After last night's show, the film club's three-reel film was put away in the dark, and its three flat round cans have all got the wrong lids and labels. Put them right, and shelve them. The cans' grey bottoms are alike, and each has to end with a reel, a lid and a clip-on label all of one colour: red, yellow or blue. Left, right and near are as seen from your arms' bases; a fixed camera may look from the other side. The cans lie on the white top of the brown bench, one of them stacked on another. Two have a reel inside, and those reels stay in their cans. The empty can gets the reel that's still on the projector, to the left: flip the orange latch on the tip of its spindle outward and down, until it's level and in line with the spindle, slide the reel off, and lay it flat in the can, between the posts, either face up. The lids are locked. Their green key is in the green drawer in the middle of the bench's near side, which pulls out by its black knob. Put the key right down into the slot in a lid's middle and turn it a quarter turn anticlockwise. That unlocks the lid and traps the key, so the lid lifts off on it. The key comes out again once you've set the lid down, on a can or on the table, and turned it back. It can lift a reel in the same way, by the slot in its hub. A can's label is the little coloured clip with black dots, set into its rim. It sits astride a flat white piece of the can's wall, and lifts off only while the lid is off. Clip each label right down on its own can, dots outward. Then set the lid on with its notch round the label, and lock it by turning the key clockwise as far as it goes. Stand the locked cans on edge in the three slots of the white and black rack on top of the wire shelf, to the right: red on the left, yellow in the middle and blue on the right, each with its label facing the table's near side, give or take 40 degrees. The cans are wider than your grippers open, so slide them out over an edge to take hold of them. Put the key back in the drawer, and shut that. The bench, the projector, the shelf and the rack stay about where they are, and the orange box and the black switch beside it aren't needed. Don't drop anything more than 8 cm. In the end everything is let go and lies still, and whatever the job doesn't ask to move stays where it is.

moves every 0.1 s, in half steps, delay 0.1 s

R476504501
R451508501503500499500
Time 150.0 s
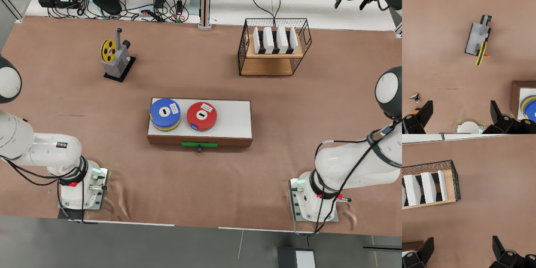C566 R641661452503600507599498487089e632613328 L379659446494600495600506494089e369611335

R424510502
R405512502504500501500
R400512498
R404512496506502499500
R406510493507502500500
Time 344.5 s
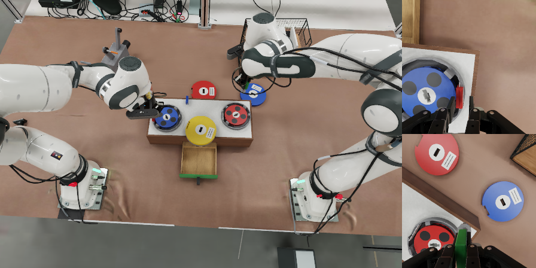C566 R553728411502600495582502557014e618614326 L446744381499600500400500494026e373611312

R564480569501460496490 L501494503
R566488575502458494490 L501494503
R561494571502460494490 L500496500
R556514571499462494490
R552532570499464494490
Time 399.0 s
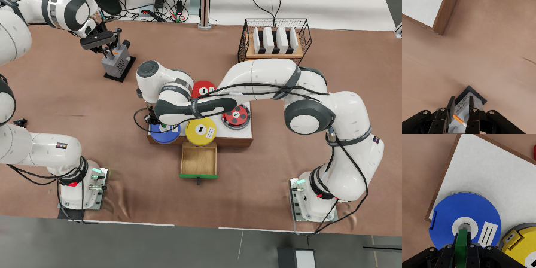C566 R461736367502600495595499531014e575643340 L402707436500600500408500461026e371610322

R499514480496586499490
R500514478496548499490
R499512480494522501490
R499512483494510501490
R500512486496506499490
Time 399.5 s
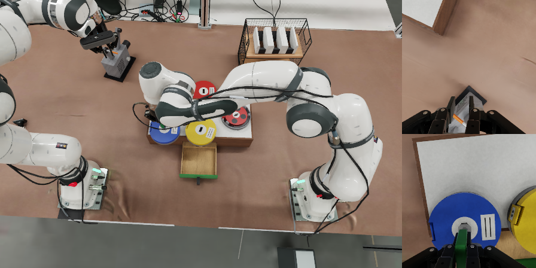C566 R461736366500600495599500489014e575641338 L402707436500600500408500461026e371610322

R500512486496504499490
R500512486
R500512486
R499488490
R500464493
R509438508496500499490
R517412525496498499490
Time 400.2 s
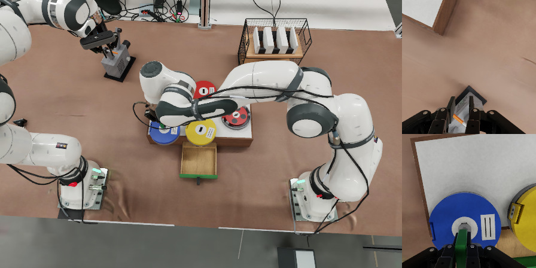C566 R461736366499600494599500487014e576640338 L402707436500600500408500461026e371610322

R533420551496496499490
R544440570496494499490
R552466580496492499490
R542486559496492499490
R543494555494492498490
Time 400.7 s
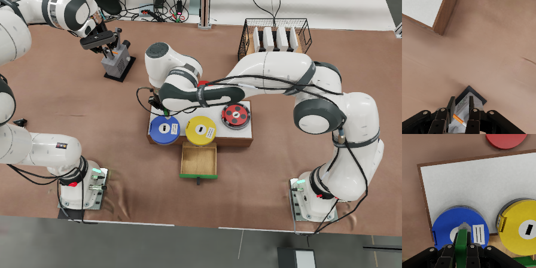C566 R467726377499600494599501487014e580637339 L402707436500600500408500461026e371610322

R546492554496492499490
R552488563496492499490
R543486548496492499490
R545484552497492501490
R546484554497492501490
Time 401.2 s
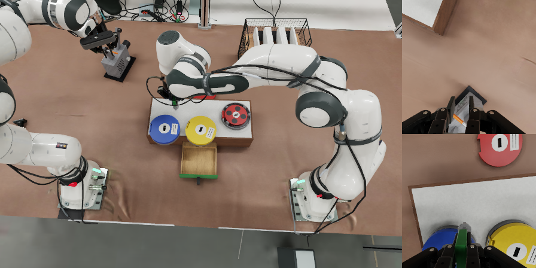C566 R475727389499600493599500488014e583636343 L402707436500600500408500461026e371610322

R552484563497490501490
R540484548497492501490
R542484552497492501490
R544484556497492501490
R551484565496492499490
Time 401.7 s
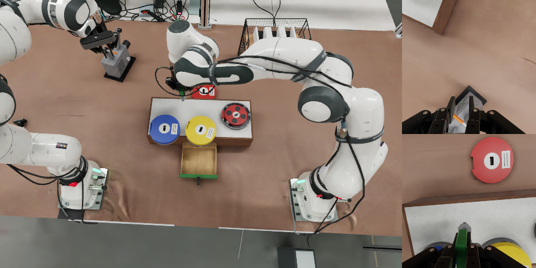C566 R483727401499600493600500490014e587635346 L402707436500600500408500461026e371610322

R540484548496492499490
R542484552496492499490
R542484557496492499490
R546482564496490499490
R533482551496492499490
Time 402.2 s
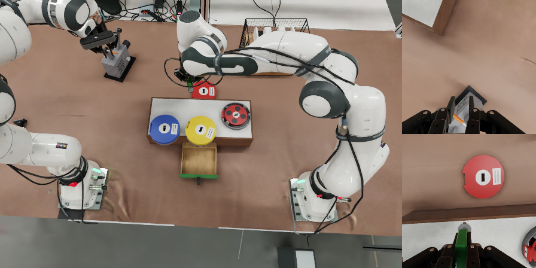C566 R491727412500600494600499492014e589635349 L402707436500600500408500461026e371610322

R533486555494492501490
R532492560494492501490
R537498570494490501490
R526498555494492501490
R521518555494492501490
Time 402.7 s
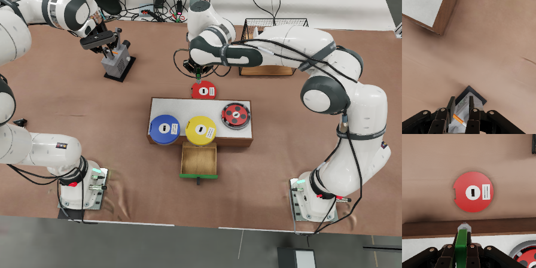C566 R501727424501600494600499494014e592636352 L402707436500600500408500461026e371610322

R518538553494492501490
R519554558494492501490
R511572553495492504490
R502582547497494505490
R493580536499494504490
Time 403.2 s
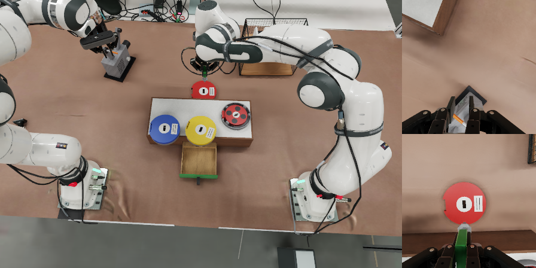C566 R508736432502600492600498496014e593640356 L402707436500600500408500461026e371610322

R487582523499494504490
R486580514501494503490
R488574511501494503490
R492550512501494503490
R494540513502494501490
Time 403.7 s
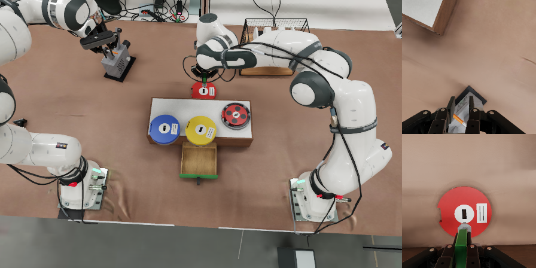C566 R507752434500600491600499495014e591646361 L402707436500600500408500461026e371610322

R494534513502494501490
R494532513502492501490
R492530512502492501490
R491528513503492499490
R493526514503494499490
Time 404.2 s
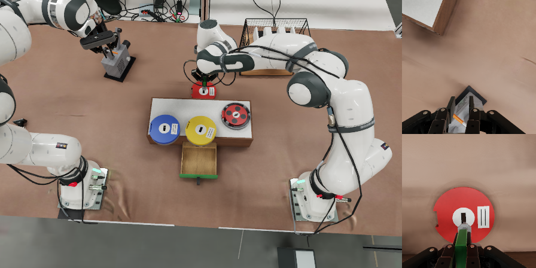C566 R507758434500600490600500495014e590648362 L402707436500600500408500461026e371610322

R493522514503494499490
R493522514503494499490
R493522514504494501490
R490516515504494501490
R491512513504492501490
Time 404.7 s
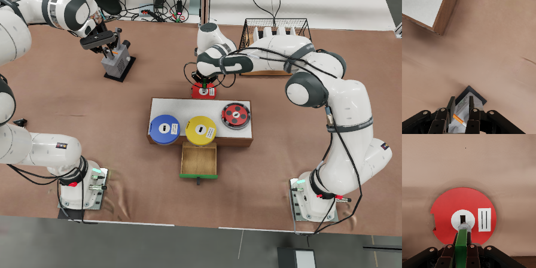C566 R507762434500600490600500495014e589650363 L402707436500600500408500461026e371610322

R494506513503492499490
R494504513503492499490
R494502513503492499490
R494502513503494499490
R494502513503494499490
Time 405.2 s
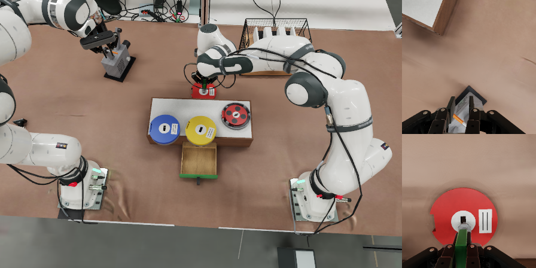C566 R507763434500600490600500496014e589650364 L402707436500600500408500461026e371610322

R494502513
R493502510
R494502508
R498502503
hold
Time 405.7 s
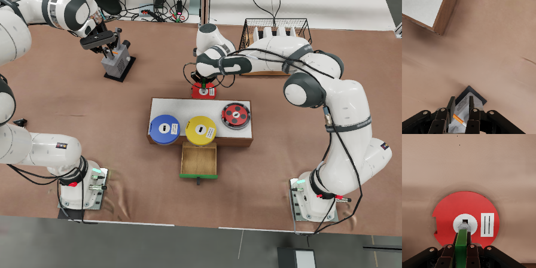C566 R506763436500600492600500499014e589651364 L402707436500600500408500461026e371610322

hold
R504496498
R504496498
R504496498
R504498498
R503498495
R502498497
R502498497
R501496498
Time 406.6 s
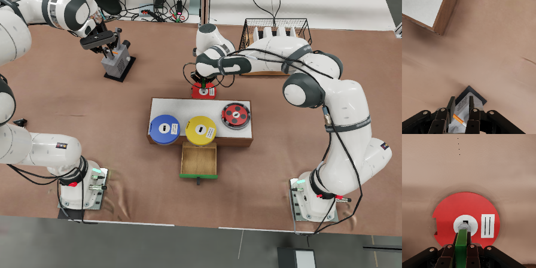C566 R506764436500600491600500499014e588652364 L402707436500600500408500461026e371610322

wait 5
R501504498503502499490
R503508499506504499490
R503514499506504499490
R503520499504504501490
R501522498
R502524501504488501490
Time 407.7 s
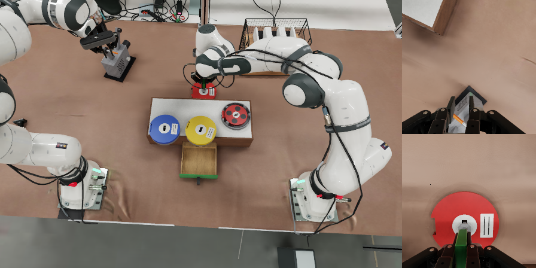C566 R507764435501600492600499499014e588652364 L402707436500600500408500461026e371610322

R499524502503472502490
R496524502503468502490
R494524501502472504490
R492522502502498504490
R492520502502522504490
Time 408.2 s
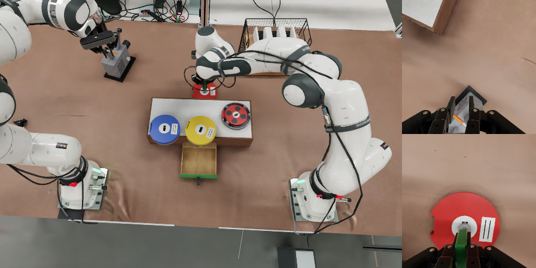C566 R508766435503600493599498512014e588652364 L402707436500600500408500461026e371610322

R491518503502536504490
R492518502502542504490
R490516501501530506490
R491516499501520506490
R489514498500512507490
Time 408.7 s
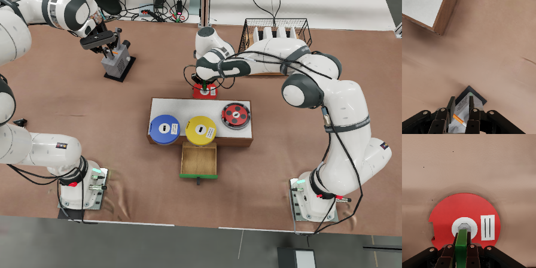C566 R508766436503600494600497496014e588653364 L402707436500600500408500461026e371610322

R491514499500508507490
R491512499500508507490
R489512498500508507490
R493512496499506504490
R494512494
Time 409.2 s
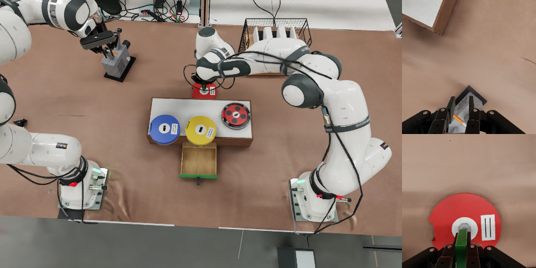C566 R507767436501600494600499493014e588653364 L402707436500600500408500461026e371610322

R497512493
R498512492
R498512492
R498512492
R500512493497458501490
R500512493497418501490
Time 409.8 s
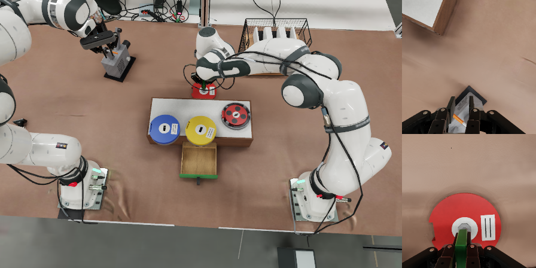C566 R507767437500600494600499494014e588653364 L402707436500600500408500461026e371610322

R502512494497384501490
R501512496497370498490
R502512497497364498490
R503512499495362497490
R503512502496362495490
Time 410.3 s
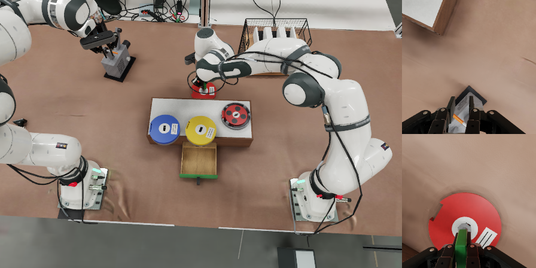C566 R506767436503600497579500561014e589653365 L402707436500600500408500461026e371610322

R505512503496360495490
R506512506496360495490
R506512506496360495490
R506512506496404495490
R506512506496444495490
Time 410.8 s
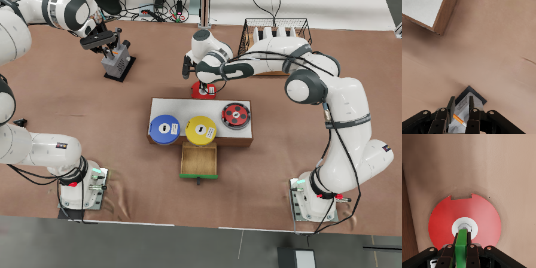C566 R506767436505600501503499600014e590655367 L402707436500600500408500461026e371610322

R506512506498474496490
R507512507498484496490
R509512508498490496490
R509512508498490496490
R509512508498492496490
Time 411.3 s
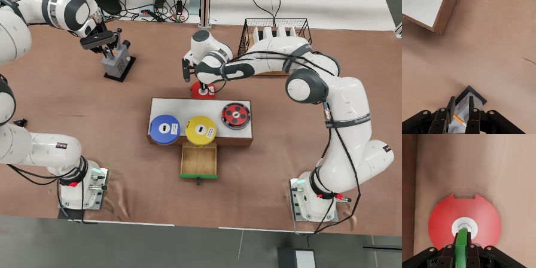C566 R506767436505600502489499599014e591655368 L402707436500600500408500461026e371610322

R509512508498492496490
R507488507498494496490
R506466506498496496490
R503424502496498495490
R501384503499500494490
R504348505
R508326506
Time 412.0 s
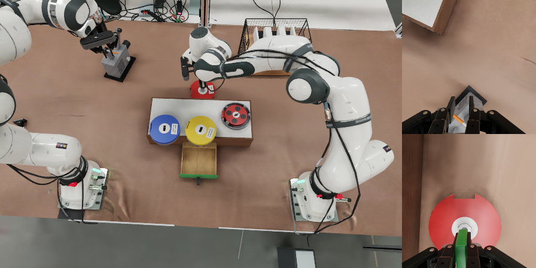C566 R505761435506600501489500599014e591653367 L402707436500600500408500461026e371610322

R518322498
R527326489
R552352465496502499490
R576376443494502498490
R595414429495502497490
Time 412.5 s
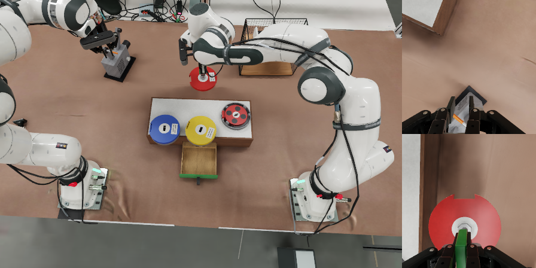C566 R506733434506600502491498600014e595642360 L402707436500600500408500461026e371610322

R605440421496502495490
R604458420
R597470423501500498490
R594476423501500498490
R593476425
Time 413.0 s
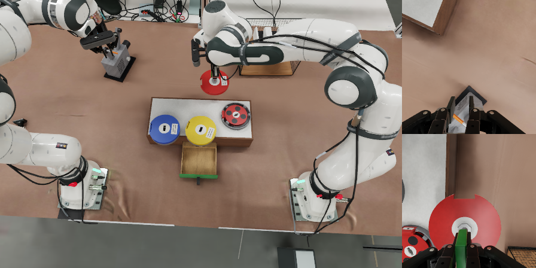C566 R520725421506600499495502600014e605627350 L402707436500600500408500461026e371610322

R593476425504500498490
R592476427
R589476427506500499490
R589476427
R588476429506498499490
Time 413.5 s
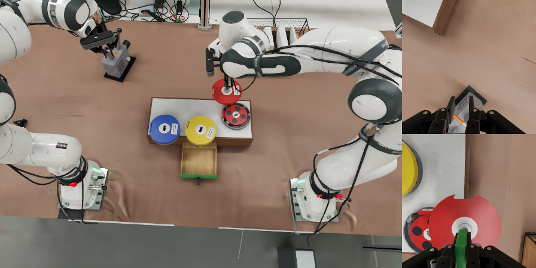C566 R534725408506600498499502600014e613618334 L402707436500600500408500461026e371610322

R587476431504498498490
R587478431506498499490
R586478432507500497490
R583478437507498497490
R566478455507498497490
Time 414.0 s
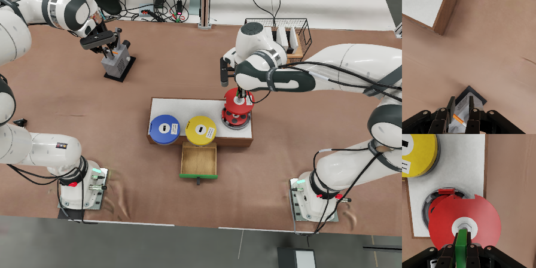C566 R547725395506600497502503600014e617612317 L402707436500600500408500461026e371610322

R556478463506496499490
R547478469506496499490
R540480472504496501490
R537480474504496501490
R530480477504494501490
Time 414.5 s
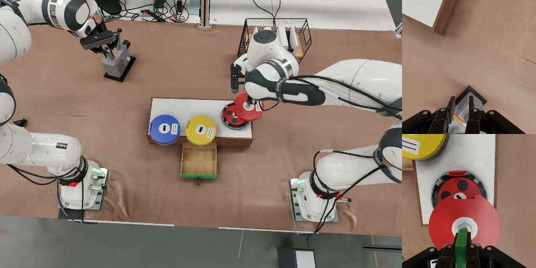C566 R556725388507600498505502600014e620611304 L402707436500600500408500461026e371610322

R523480479504494501490
R520480480504494501490
R518480481503492499490
R517480482503492499490
R516480484503492499490
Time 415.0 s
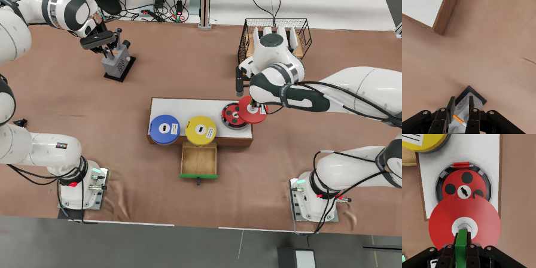C566 R560725385507600498506502600014e621611299 L402707436500600500408500461026e371610322

R512480486503494499490
R509480489503494499490
R506480492503492499490
R503480495503492499490
R503480495503492499490
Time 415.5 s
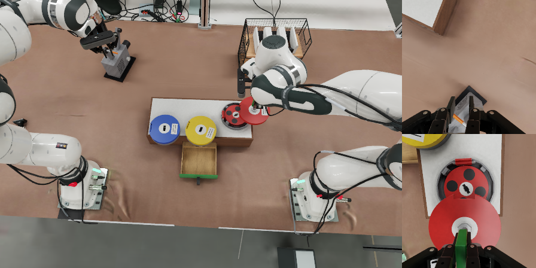C566 R562725384507600498505501600014e622612296 L402707436500600500408500461026e371610322

R503480495503494499490
R504486493
R504492493
R503498495
hold
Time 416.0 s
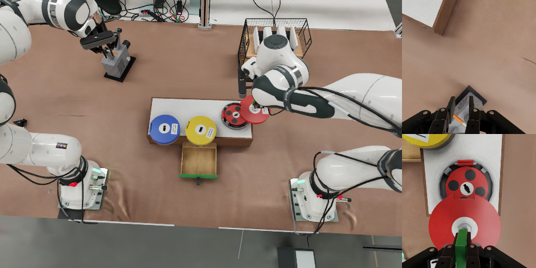C566 R562722383507600501502499600014e623612293 L402707436500600500408500461026e371610322

hold
hold
hold
hold
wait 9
R498498503
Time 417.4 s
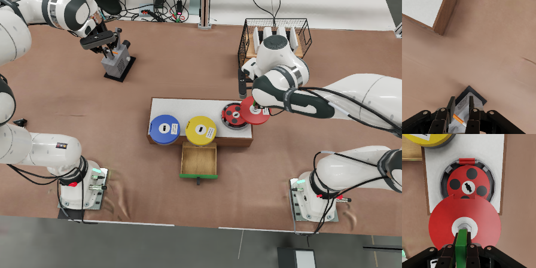C566 R562722383508600500502500600014e623612293 L402707436500600500408500461026e371610322

R498498503
R498496503
hold
hold
hold
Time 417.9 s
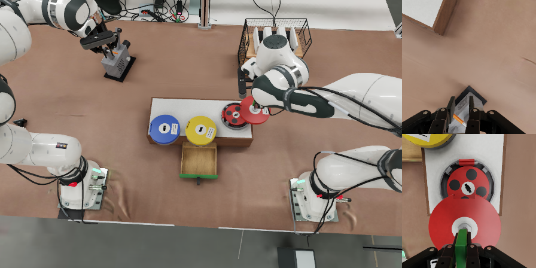C566 R562722383507600500502500600014e623612294 L402707436500600500408500461026e371610322

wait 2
R480506501
R462512503
R433520506
R418526508500498500490
R415528513
R441522516
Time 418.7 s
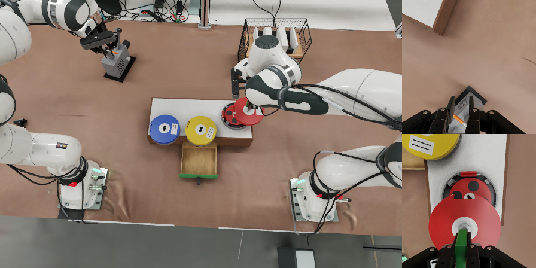C566 R554724382506600498502502600014e621611299 L402707436500600500408500461026e371610322

R456526519
R466526518507498497490
R470528516508498496490
R474524514508498496490
R482524512507498497490
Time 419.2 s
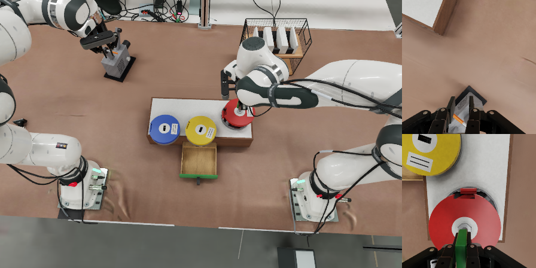C566 R545728383506600496501504600014e618611309 L402707436500600500408500461026e371610322

R489522512508500498490
R495522511508500498490
R498518511509500497490
R499520509509498497490
R500522507509498497490
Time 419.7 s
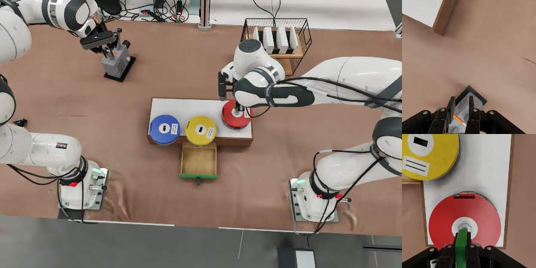C566 R544731384506600496502504600014e617612313 L402707436500600500408500461026e371610322

R500522507509498497490
R503518507509498497490
R503514507509498497490
R504510505509498497490
R504508505509500497490
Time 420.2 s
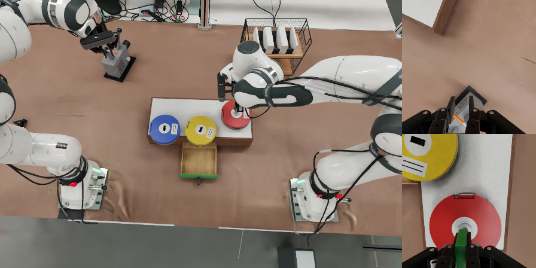C566 R543733384506600496501504600014e616612314 L402707436500600500408500461026e371610322

R504508505509500497490
R503508502507500497490
R504506501
R504502501
hold
